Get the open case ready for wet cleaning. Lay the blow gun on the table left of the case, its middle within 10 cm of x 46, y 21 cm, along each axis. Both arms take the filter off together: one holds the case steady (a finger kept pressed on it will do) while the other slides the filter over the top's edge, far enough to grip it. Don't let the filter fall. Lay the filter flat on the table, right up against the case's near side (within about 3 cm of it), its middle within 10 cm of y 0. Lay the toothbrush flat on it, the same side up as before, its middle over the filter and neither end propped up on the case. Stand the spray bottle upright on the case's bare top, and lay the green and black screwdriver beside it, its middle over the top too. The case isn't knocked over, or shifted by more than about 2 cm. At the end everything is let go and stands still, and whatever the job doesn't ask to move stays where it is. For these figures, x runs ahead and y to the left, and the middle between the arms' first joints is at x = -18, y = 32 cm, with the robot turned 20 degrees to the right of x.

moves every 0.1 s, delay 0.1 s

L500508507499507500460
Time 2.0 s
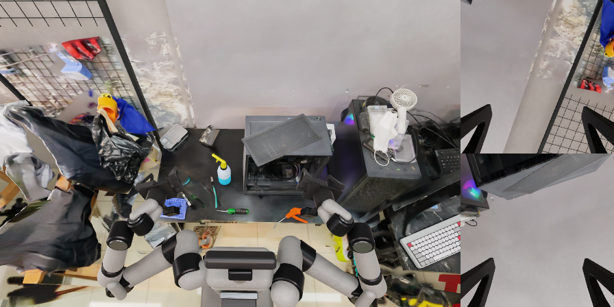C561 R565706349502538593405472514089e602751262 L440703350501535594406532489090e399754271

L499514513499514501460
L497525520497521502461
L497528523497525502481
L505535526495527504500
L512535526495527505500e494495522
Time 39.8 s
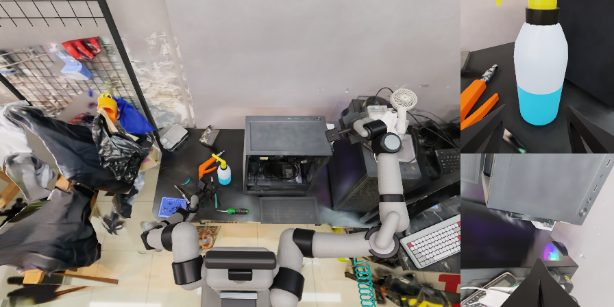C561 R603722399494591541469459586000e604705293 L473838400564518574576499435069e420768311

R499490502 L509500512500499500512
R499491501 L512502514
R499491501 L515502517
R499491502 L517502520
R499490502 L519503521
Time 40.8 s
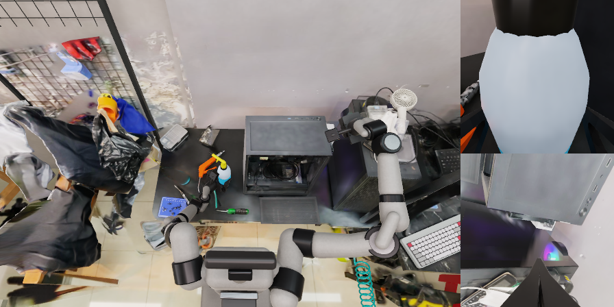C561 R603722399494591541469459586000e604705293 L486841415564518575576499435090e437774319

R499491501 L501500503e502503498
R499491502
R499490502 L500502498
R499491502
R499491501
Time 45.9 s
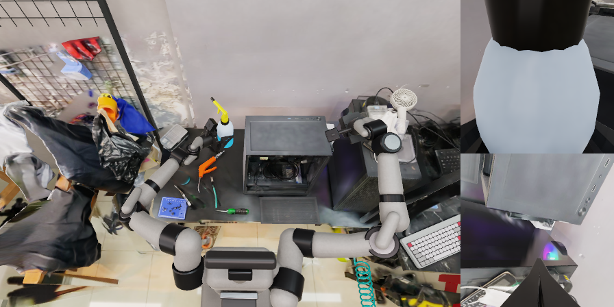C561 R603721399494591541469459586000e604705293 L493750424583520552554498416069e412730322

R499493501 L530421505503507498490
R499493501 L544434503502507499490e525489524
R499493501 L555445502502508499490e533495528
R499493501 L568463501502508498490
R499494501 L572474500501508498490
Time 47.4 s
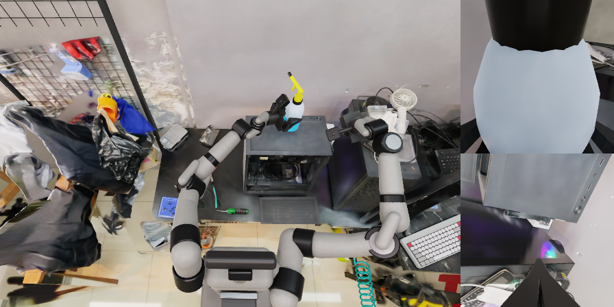C561 R603719399493590543469457585000e604704293 L563725425593519531532499405069e459725344

L500504501
hold
hold
hold
L500501500501500500522
L500500500501500500522
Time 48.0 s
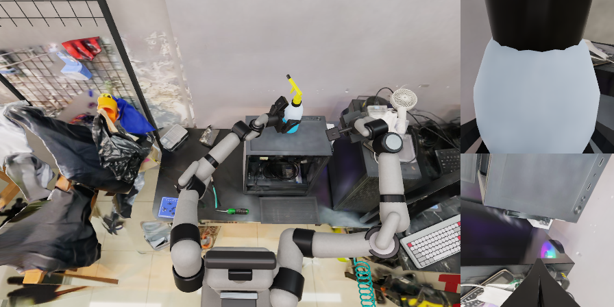C561 R603719399493590543469457585000e604704293 L563727425593518531532499405070e459727344

L500500500500500500521
hold
L486500495
L472499490
L451501487
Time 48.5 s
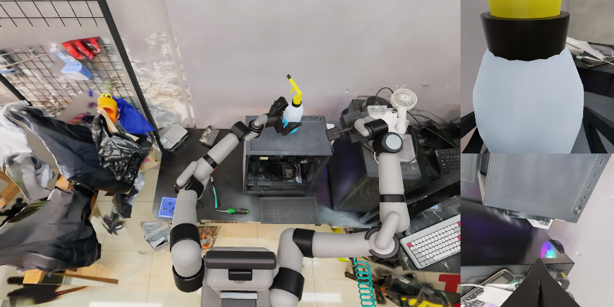C561 R602719399493590543469457585000e604704293 L561724423594516530530501405090e455727343

L439507486498499503500
L431511486500504507500
L429513485502508510500e446497477
L429516486504511513500e453494476
L431519487505513515500
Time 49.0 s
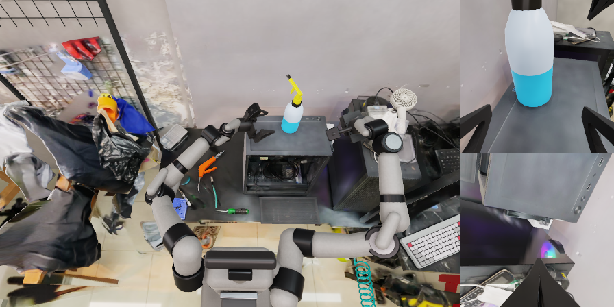C561 R602719399493590543469457585000e604704293 L532726414595524522521506402090e430726336

L435526488505515517500
L439527488507516518500
L448536489508516519500
L455546489508516519500e488506491
L464556488508516519500e492514494
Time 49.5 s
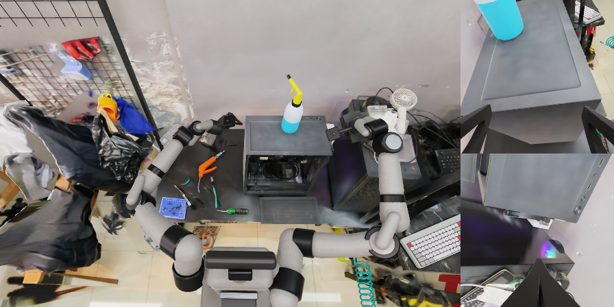C561 R602719399493590543469457585000e604704293 L504740407586551500488522403090e417722328

L469560489507515518500
L474561490508515517500
L477563489508515517500
L480566488507515517500
L481566488507516517500e503524501
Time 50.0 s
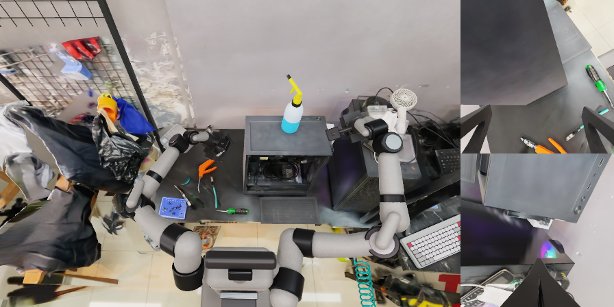C561 R602719399493590543469457585000e604704293 L490769402565576490453529416090e416729326

L483565489508516516500e504526501
L485565489507516515500
L484564489507516515500
L486565488507516515500
L487565488507517514500
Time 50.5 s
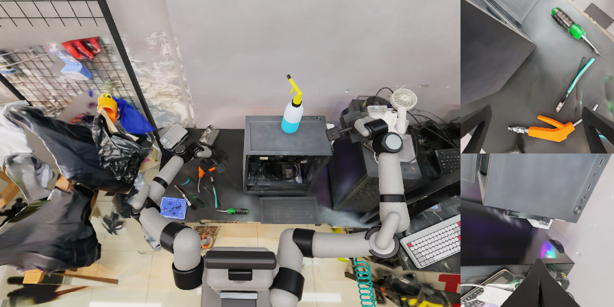C561 R602719399493590543469457585000e604704293 L481800397536593489424522440090e418739327

L486565488507517514500
L486563489507517513500e511532498
L488563488506517513500e512534497
L490555489505514510500
L492545491504512509500
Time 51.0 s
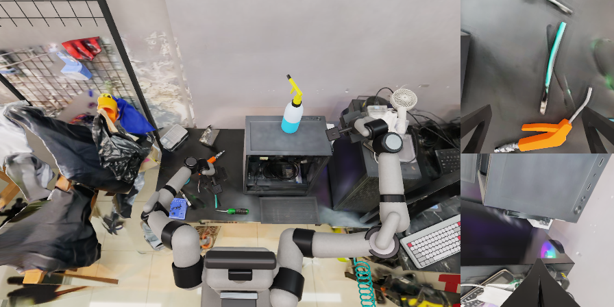C561 R602719399493590543469457585000e604704293 L473831392509600496405507469090e423751327

L494532494503509507500
L497525495502507505500
L499514496500503502500
L500507496
L501502498
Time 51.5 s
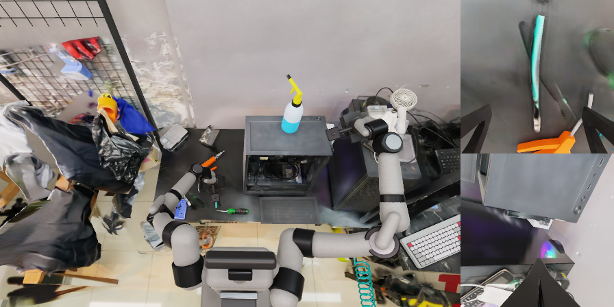C561 R602719399493590543469457585000e604704293 L470843391499600500402499481090e427757327

L500502499
hold
L500501499
L500501499
L500502499
L500502499
hold
hold
L500501499
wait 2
L501516499500499500460
L503532500500498500460
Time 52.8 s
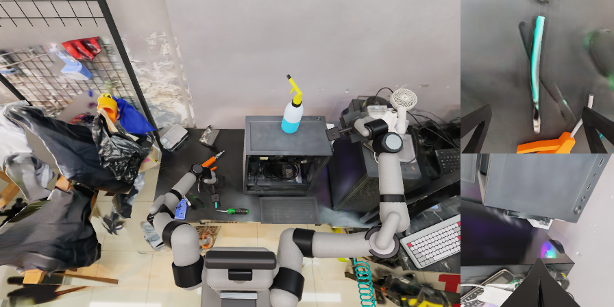C561 R602719399493590543469457585000e604704293 L470844391499600500402499481083e428757327

L503536498499498499461
L504529498499499499481
L503518501
L503513503
L502507502
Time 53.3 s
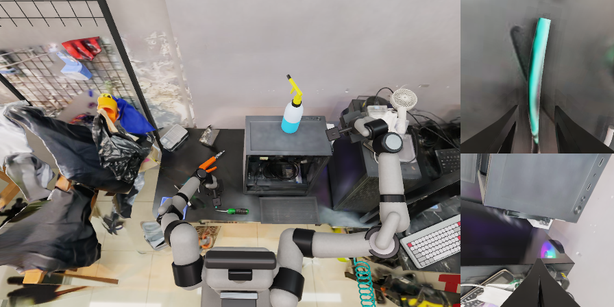C561 R602719399493590543469457585000e604704293 L471858390499600499402498480036e435763328

L501503500e501506497
Le499505497
hold
hold
L499499501501500500465
